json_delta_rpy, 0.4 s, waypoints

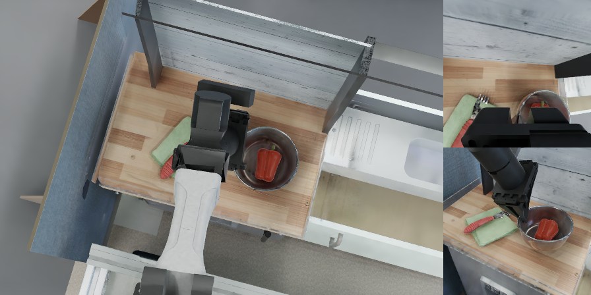R 299 -14 48, 47 -23 -85, -2 -97 25, 4. Camera 58 -47 1422, 17 4 -98, 26 -97 0

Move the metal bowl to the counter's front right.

{"arm": {"position": {"x": -36.9, "y": -21.2, "z": -8.2}, "rotation": {"roll": -0.1, "pitch": -1.6, "yaw": 1.2}, "grip": 0.00}}
